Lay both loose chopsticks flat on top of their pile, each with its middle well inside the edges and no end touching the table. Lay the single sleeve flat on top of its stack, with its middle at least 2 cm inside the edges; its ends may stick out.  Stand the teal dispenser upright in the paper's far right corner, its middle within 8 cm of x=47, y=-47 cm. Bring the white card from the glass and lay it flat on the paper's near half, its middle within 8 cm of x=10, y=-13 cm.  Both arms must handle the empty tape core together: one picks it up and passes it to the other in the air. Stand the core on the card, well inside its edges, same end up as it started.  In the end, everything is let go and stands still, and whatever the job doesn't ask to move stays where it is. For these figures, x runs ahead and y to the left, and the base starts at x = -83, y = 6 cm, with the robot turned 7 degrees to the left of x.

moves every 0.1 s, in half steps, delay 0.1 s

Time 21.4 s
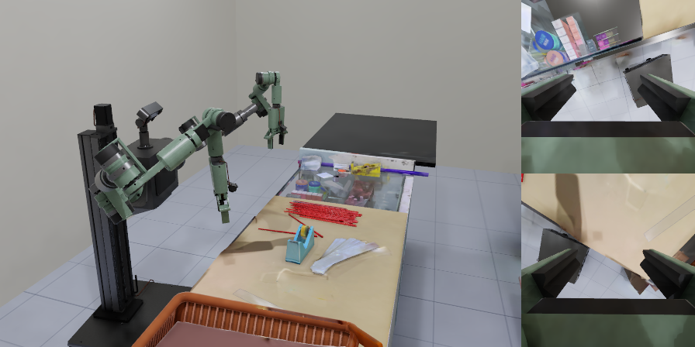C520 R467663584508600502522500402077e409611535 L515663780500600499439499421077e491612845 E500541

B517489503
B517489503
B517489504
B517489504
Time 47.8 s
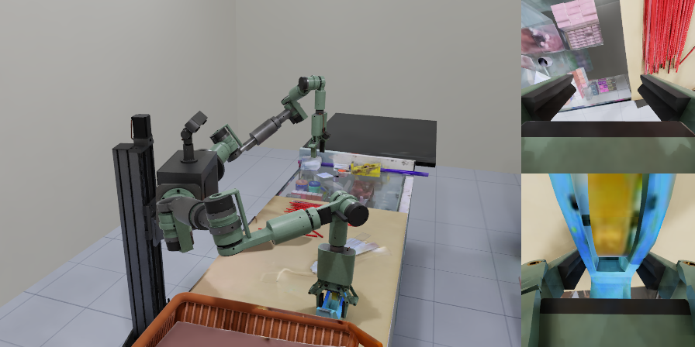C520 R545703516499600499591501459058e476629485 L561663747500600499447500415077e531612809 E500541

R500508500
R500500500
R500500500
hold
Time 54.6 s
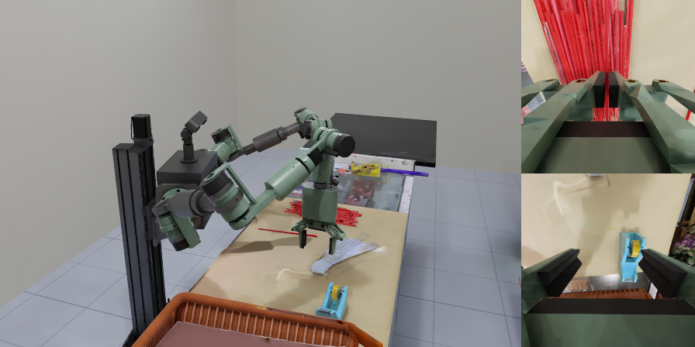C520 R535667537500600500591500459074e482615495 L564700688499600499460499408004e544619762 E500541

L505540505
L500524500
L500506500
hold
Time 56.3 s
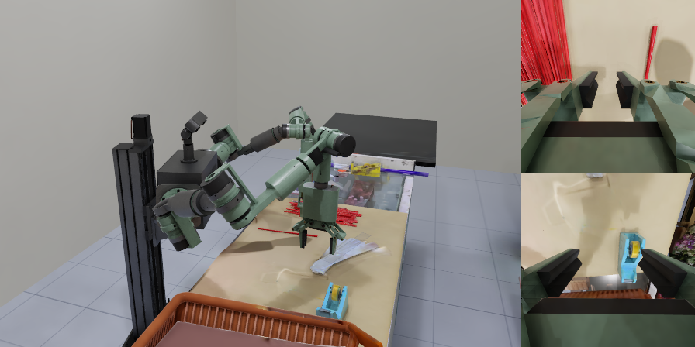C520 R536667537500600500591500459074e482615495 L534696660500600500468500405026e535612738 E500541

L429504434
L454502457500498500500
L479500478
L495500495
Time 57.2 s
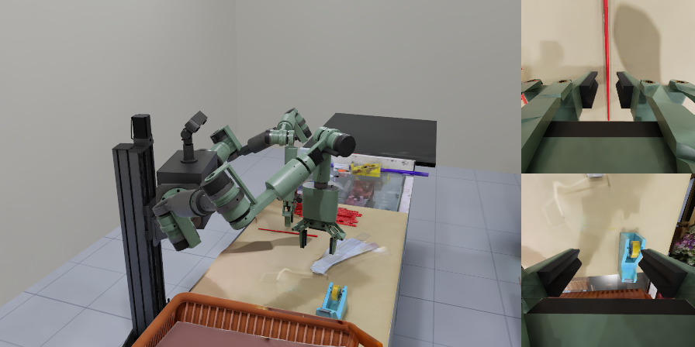C520 R536667537500600500591500459074e482615495 L523703649499600499471499404026e530612726 E500541

L498540500
L500520500
L500504500
hold
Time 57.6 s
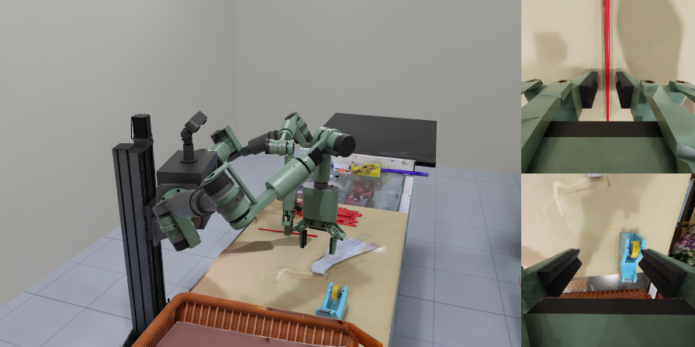C520 R536667537500600500591500459074e482615495 L523708649499600499471499404026e531615725 E500541

hold
L500500500500500500475
L500500500500500500475
L500500500500500500486
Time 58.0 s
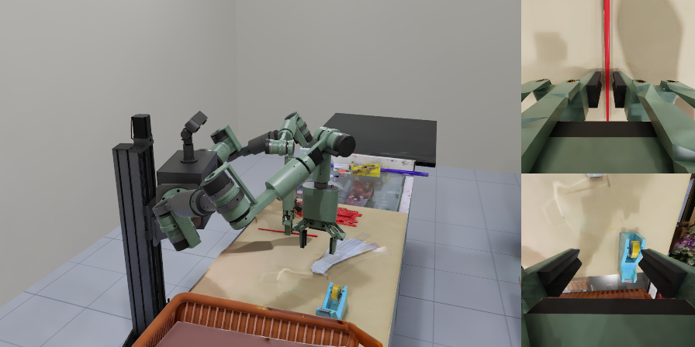C520 R536667537500600500591500459074e482615495 L523708649499600499471499404004e531615725 E500541

hold
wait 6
L500472500
L500444500
L523442523
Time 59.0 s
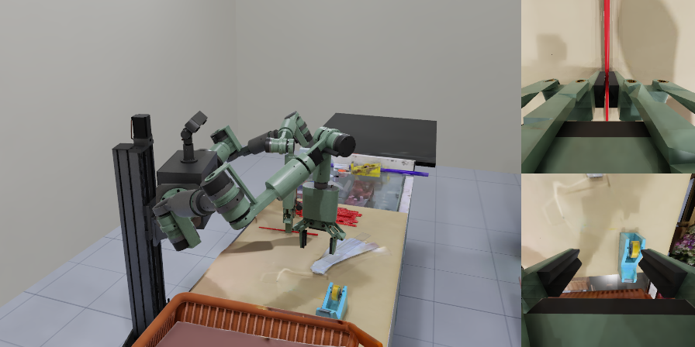C520 R536667537500600500591500459074e482615495 L523703649499600500472499404004e531613728 E500541

L544448547500504500497
L568470572500506500497
L586492588500506500497
L590500593500504500497
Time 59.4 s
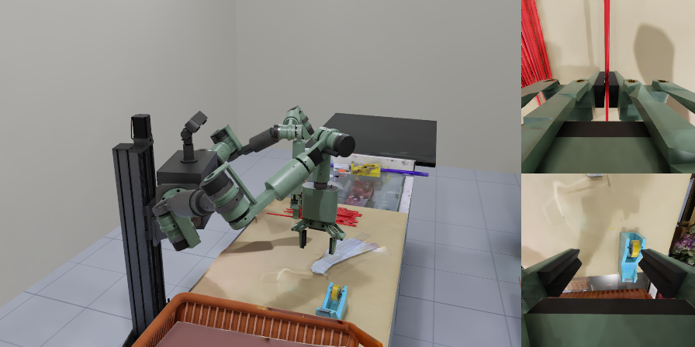C520 R535667537500600500591500459074e482615495 L536695663499600499467499406004e535611739 E500541

L588500594500504500497
L591500595500504500497
L589500596500504500497
L582502588500506500497
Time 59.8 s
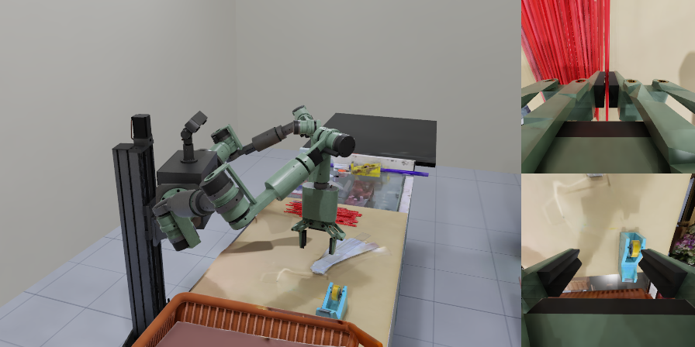C520 R535667537500600500591500459074e482615495 L555695683500600499462499407004e542615757 E500541

L579504585
L553522556500502500497
L526538529
L507540511
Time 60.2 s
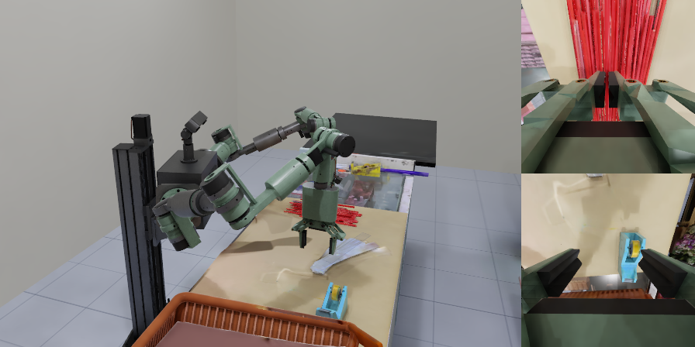C520 R536667537500600500591500459074e482615495 L567701696500600499460500408004e545619769 E500541

L500534502
L500518500
L500506500
hold
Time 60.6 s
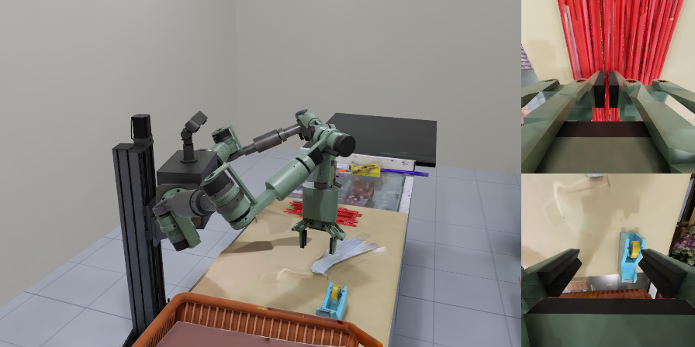C520 R536667537500600500591500459074e482615495 L567704696500600500460500409004e545622769 E500541

hold
L500496500500500500540
L500492500500500500540
L500468504500500500540
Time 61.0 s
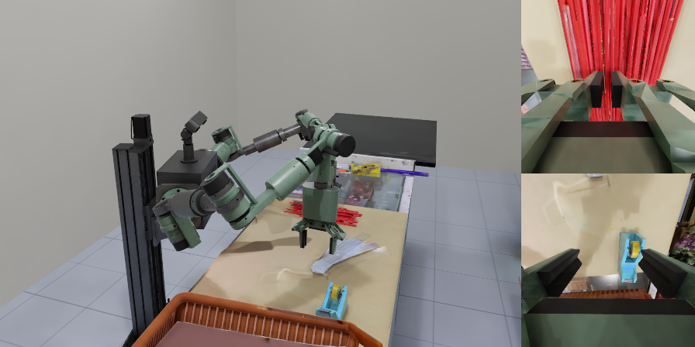C520 R536667537500600500591500459074e482615495 L567704696500600500460500408030e545621770 E500541

L501446510500500500540
L510454551500510500532
L520474592500518500521
L525488618500518500508
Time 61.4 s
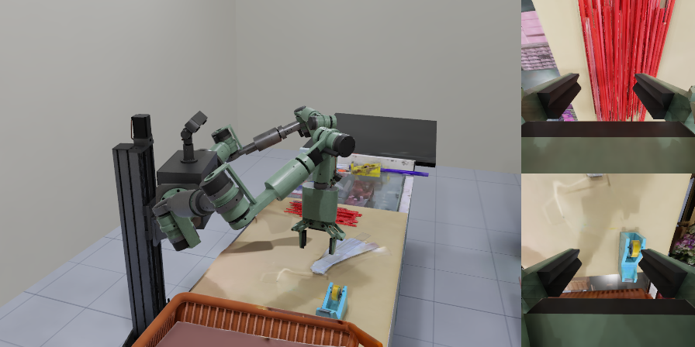C520 R535667536500600500591500459074e481615494 L570695709500600500451500413075e543620781 E500541

L526500626500520500500
L527504632500520500500
L527504630500522500500
L527504630500522502500
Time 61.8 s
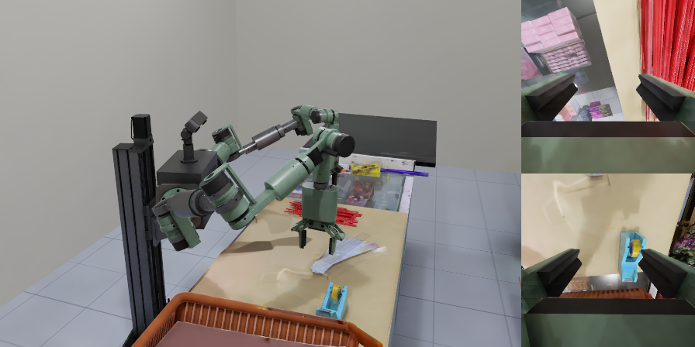C520 R535667536500600500591500459074e481615494 L576695737500600500436500423075e539624802 E500541

L525504630500520502500
L525504630498520500500
L527504632500520500500
L525506632500520500500
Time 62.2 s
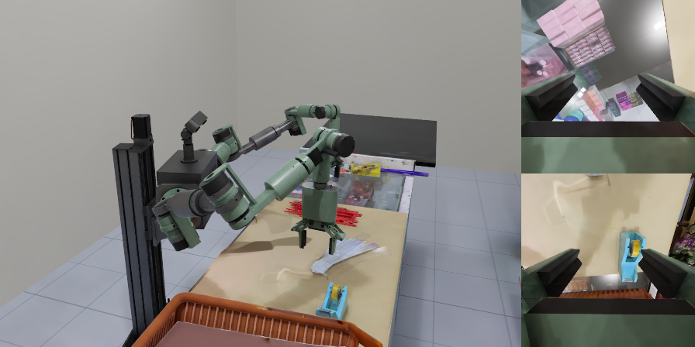C520 R535667536500600500591500459074e481615494 L582696765500600500423500436075e532629820 E500541

L525504630500520500500
L525504630500520500500
L525506630500520500500
L524504624500520500500
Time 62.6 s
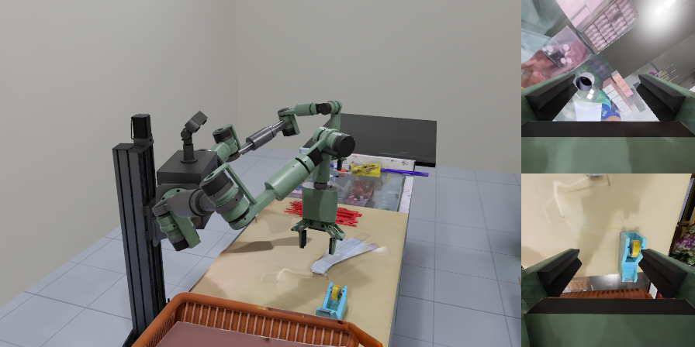C520 R535667536500600500591500459074e481615494 L587697792500600500413500451075e525633831 E500541

L523504620500520500500
L515504589500514500500
L510502559500508500500
L504500530
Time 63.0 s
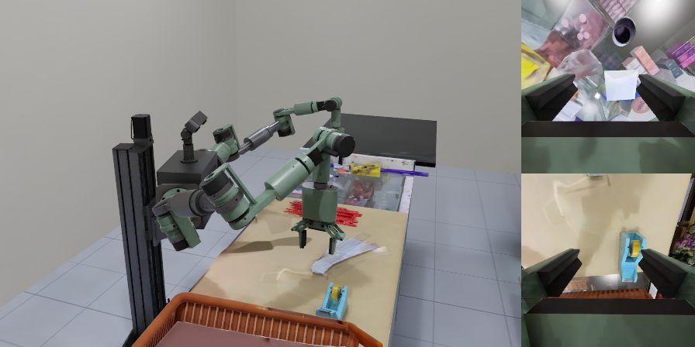C520 R535667537500600500591500459074e481615494 L591697809501600500409501459075e521634835 E500541

L501500506
hold
hold
L479500495500494502500
L459502491500488502500
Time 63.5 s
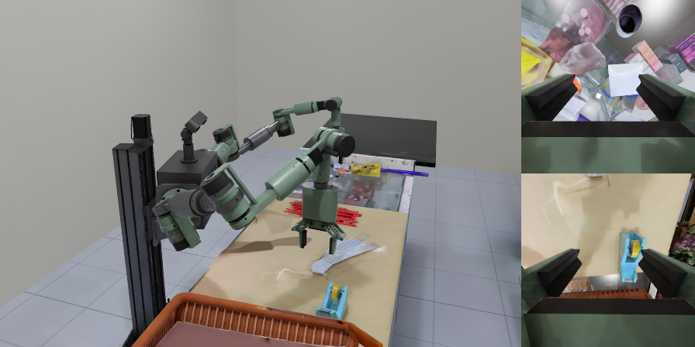C520 R535667537500600500591500459074e482615495 L588698810500600501410500456075e519635837 E500541

L457502491500490500500
L463500493500492500500
L482500498
L496500501
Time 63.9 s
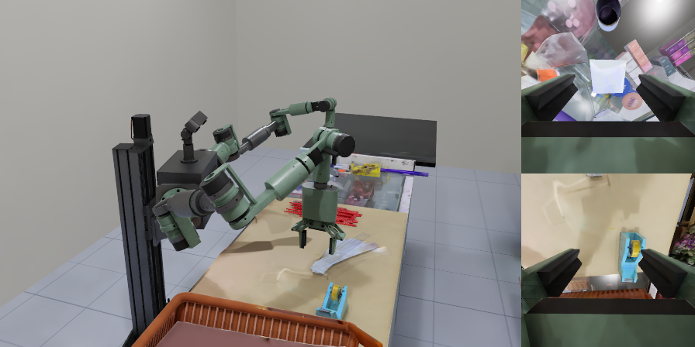C520 R535667537500600500591500459074e481615494 L582698808499600501413500451075e516636840 E500541

hold
hold
L497520508
L494540515498502498500
L494550513
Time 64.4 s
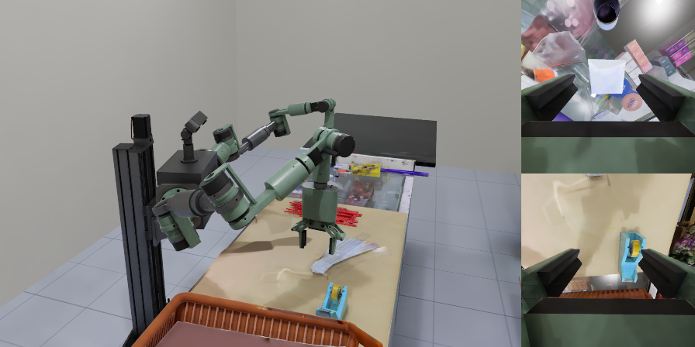C520 R535667536500600500591500459074e481615494 L581702809500600499412500452075e515637842 E500541

L497550508
L499538504
L498526502
L498514500
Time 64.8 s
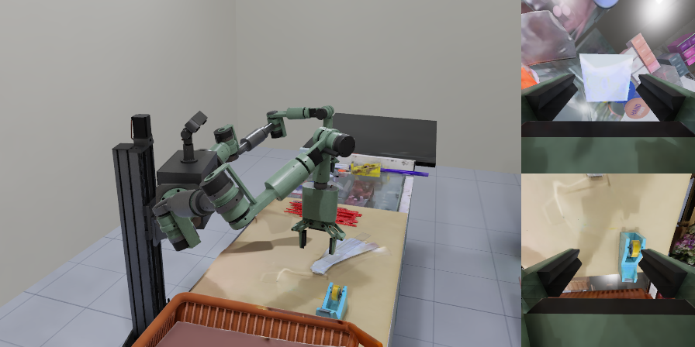C520 R535667536500600500591500459074e481615494 L581710810500600499412500452075e513639844 E500541

L500504500
L500500500
hold
L500502502
L502506502
L502508500
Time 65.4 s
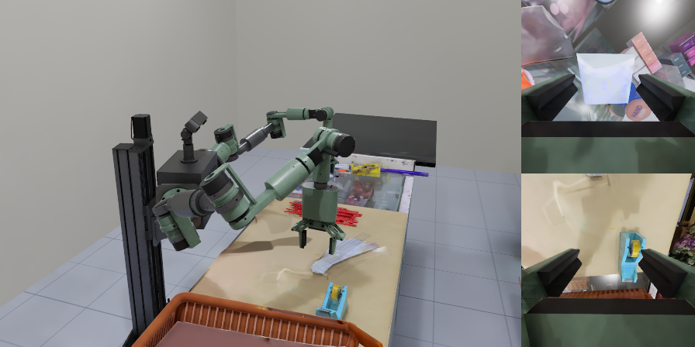C520 R535667536500600500591500459074e481615494 L581711810500600499412500452075e512639844 E500541

L500508500
L500506502
L500506500
L500508500
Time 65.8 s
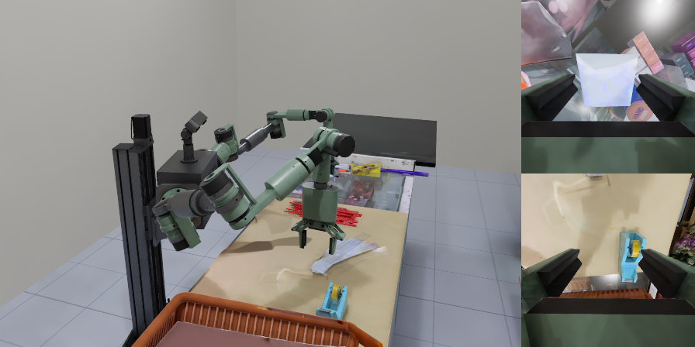C520 R535667537500600500591500459074e482615495 L581712810500600499412500452076e512639844 E500541

L500500500
L500500500
L500500500
L500498500
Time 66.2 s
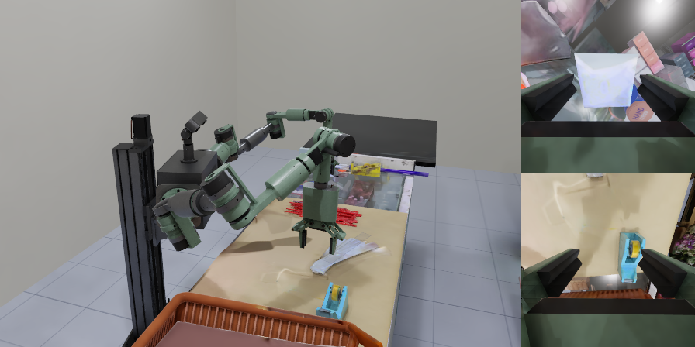C520 R536667537500600500591500459074e482615495 L581712810500600499412500452077e512639845 E500541

L498498500
hold
L500496500500500500495
L500494500500500500495
L498498500500500500490
L500500500500500500490
L500500500500500500490
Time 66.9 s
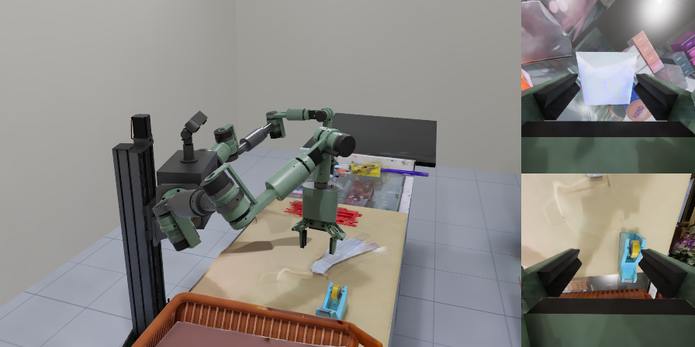C520 R536667537500600500591500459074e482615495 L581711811501600499412500452067e512639845 E500541

L500500500500500500490
L498502500500500500490
L500500500500500500495
L500500500500498500495
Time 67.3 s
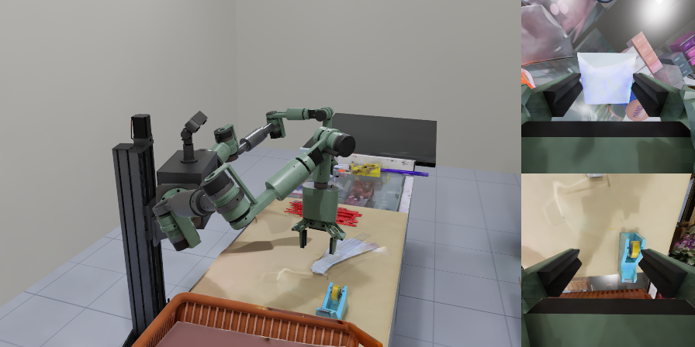C520 R536667537500600500591500459074e482615495 L581711811501600499412500452064e512639845 E500541

L500500500500500500495
L500502502500500500505
L500470500
L500436498
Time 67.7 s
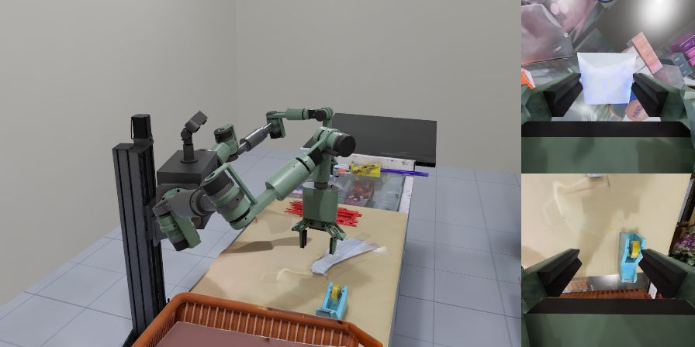C520 R536667537500600500591500459074e482615495 L580709811500600499413499452064e512638844 E500541

L485436458
L468452419
L456474389
L450494373
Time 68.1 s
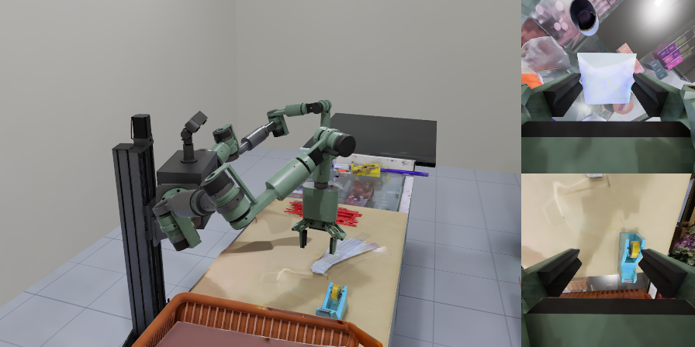C520 R536667537500600500591500459074e482615495 L574699797500600499413500450064e515636841 E500541

L448500371
L448500371
L446500370
L446498370
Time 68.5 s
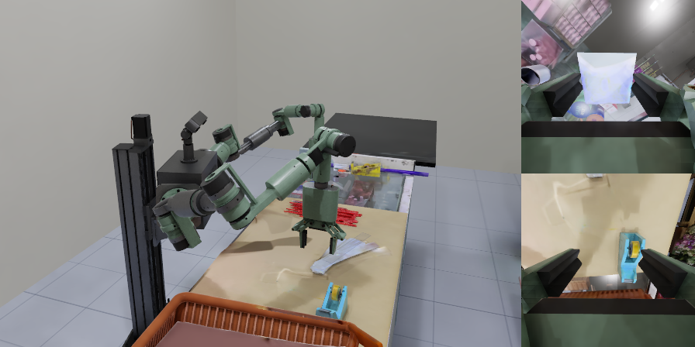C520 R536667537500600500591500459074e482615495 L563699769500600499413500450064e523632832 E500541

L448498369
L448500369
L446500370
L446500370502502502500
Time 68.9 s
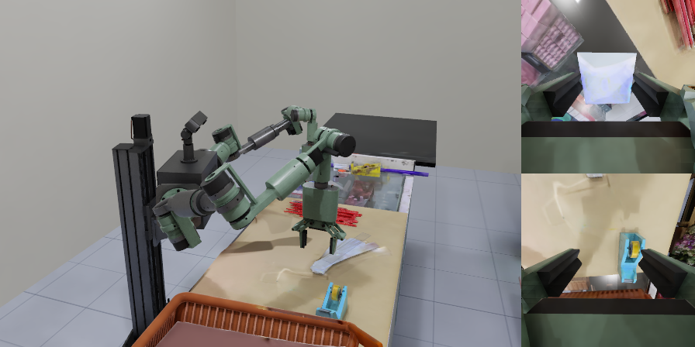C520 R536667537500600500591500459074e482615495 L551699741500600499413500450064e534626814 E500541

L446500370
L446500370
L445500368
L445500368
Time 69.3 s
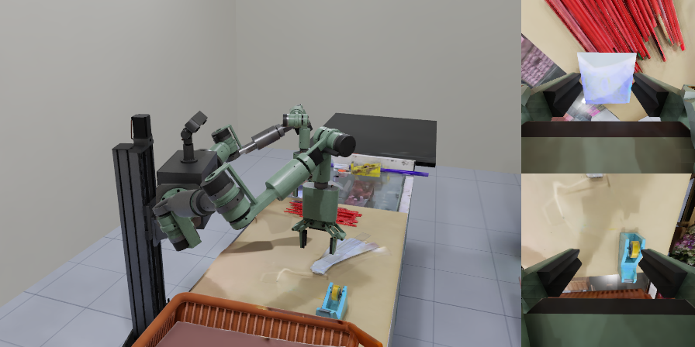C520 R536667537500600500591500459074e482615495 L538699709499600499413499451064e541619785 E500541

L443500368
L443500368
L446500370
L444500370
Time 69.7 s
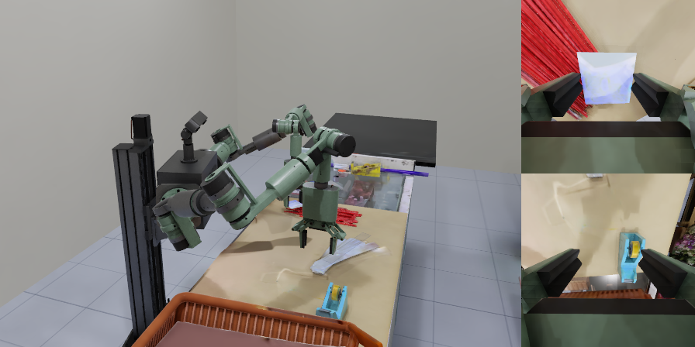C520 R536667537500600500591500459074e482615495 L527699680499600499413499451064e540614756 E500541

L444500372
L444502370
L443502368
L444502370
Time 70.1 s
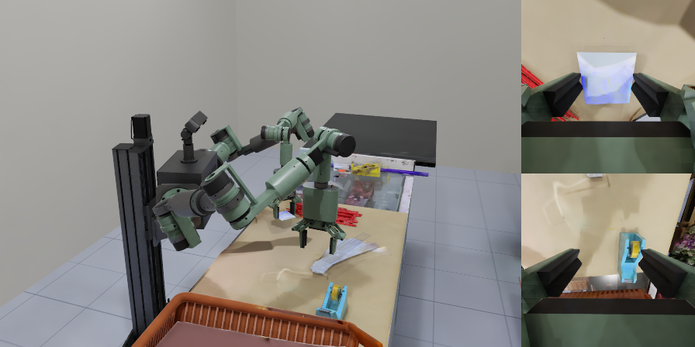C520 R536667537500600500591500459074e482615495 L515699652499600499413499451064e531613729 E500541

L447506384
L453512397
L470534439
L487550473
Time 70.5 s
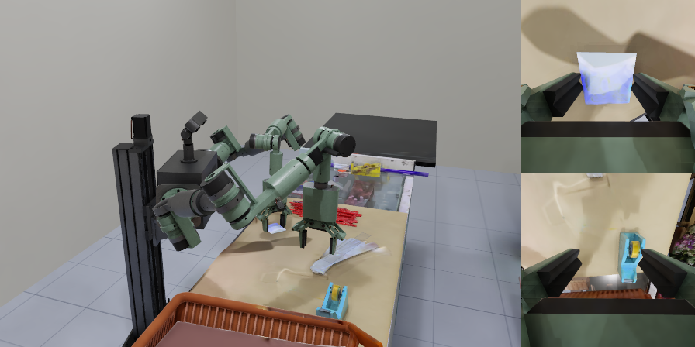C520 R535667537500600500591500459074e482615495 L506703634499600500412499452064e522616712 E500541

L497548492
L498542498
L500524500
L500506500
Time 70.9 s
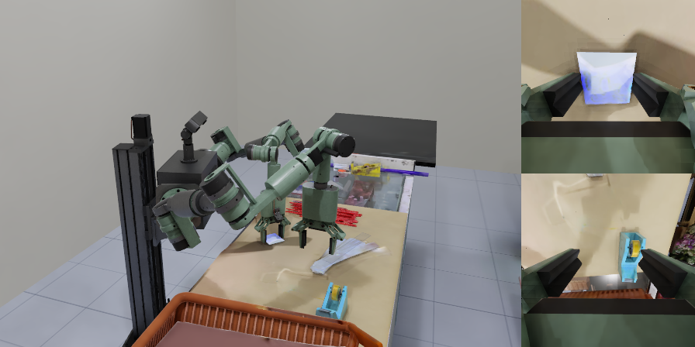C520 R535667537500600500591500459074e482615494 L507710634499600500413499452064e522619709 E500541

hold
hold
L500498500500500500514
L500496500500500500513
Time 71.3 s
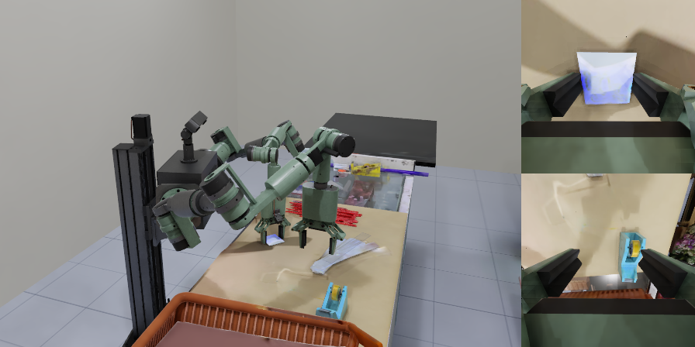C520 R535667537500600500591500459074e482615494 L507710634499600500413499452065e522619709 E500541

L500474500500500500510
L500450500
L513436523500496500500
L526430547500492500500
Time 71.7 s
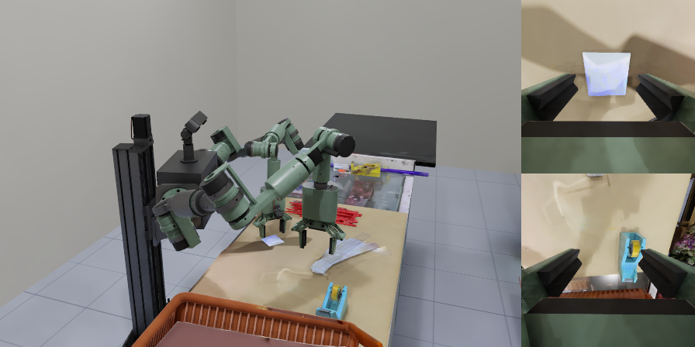C520 R535667536500600500591500459074e481615494 L507702635499600500413499451074e523616713 E500541

L547454583500484500500
L561482611500478500500
L568494622500478500500e558478626
L570496624500478500500e549484629
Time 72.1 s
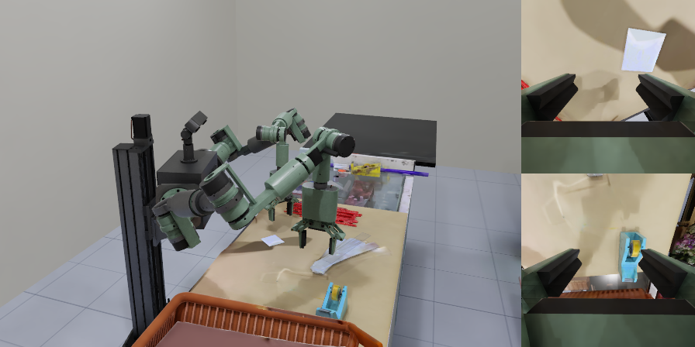C520 R535667536500600500591500459074e481615494 L521695660499600500422500438074e532610735 E500541

L570496624500476500500
L570498624500476500500
L568498624498476500500
L569500626500476500500
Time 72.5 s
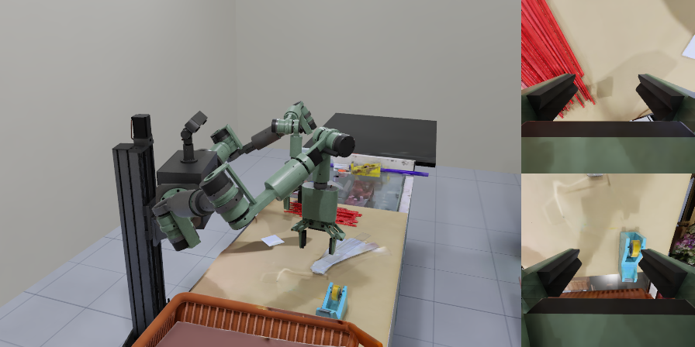C520 R535667536500600500591500459074e481615494 L533695683499600500433499426074e539609759 E500541

L568498624500476500500
L568498622500476500500
L569500626500476500500
L568498624498476500500
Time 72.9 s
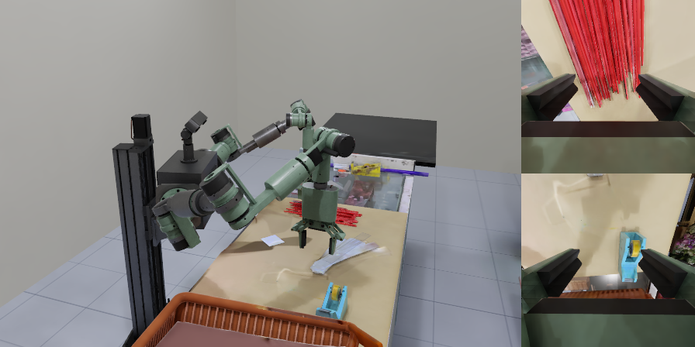C520 R535667536500600500591500459074e481615494 L548695709499600500447499415074e540613785 E500541

L569500628500476500500
L566500625500476500500
L567500627500476500500
L566498625500476500500
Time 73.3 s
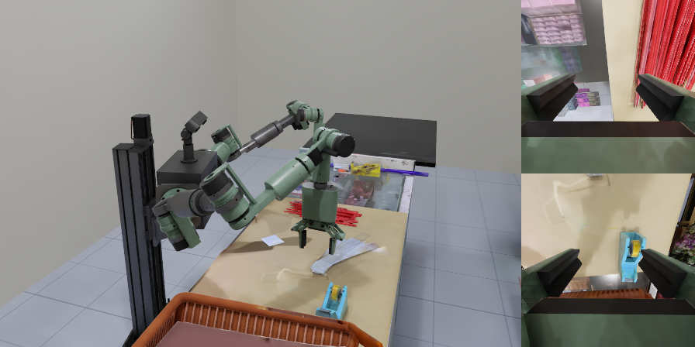C520 R535667536500600500591500459074e481615494 L564694740500600500464500407074e535619809 E500541

L566498625500476500500
L566500625500476500500
L566500625500476500500
L566500623500476500500
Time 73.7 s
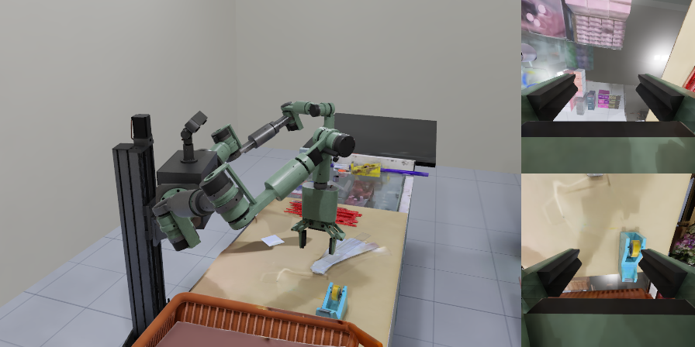C520 R535667536500600500591500459074e481615494 L577694763500600500479500402074e530623820 E500541

L564500621500476500500
L564500619500476500500
L546500591500482500500
L530500559500488500500
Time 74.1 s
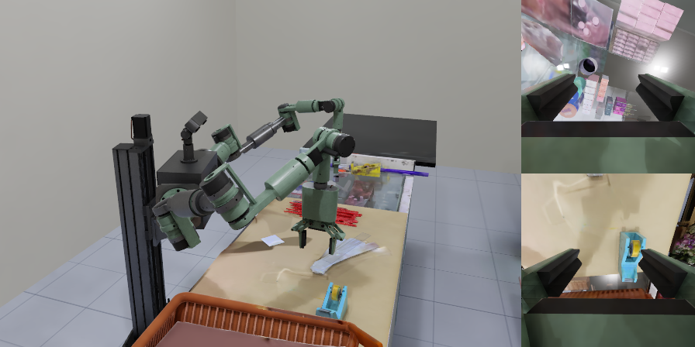C520 R535667536500600500591500459074e481615494 L591694789500600500496500400074e527626826 E500541

L516500528500494500500
L503500508
hold
hold
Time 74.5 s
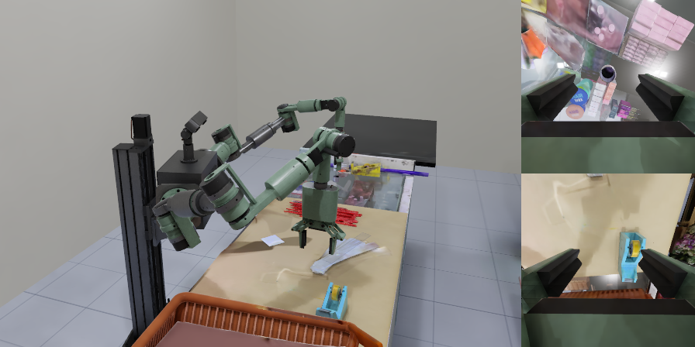C520 R535667536500600500591500459074e481615494 L592694791500600500498500400074e526627827 E500541

hold
L498530498500500500476
L498560498498500500476
L498554500498500500483
L498540500
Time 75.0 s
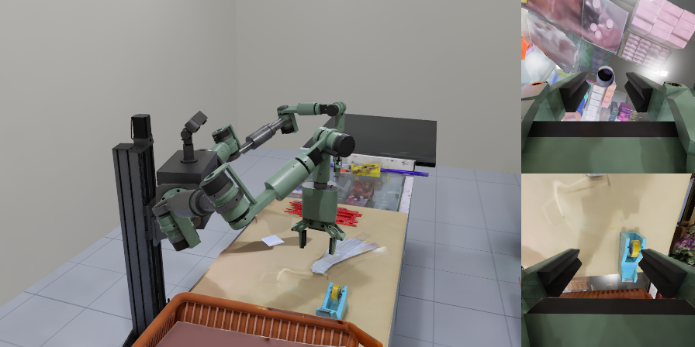C520 R535667536500600500591500459074e481615494 L592703791500600499497499400045e526629828 E500541

L500520500500500500505
L500504502
hold
hold
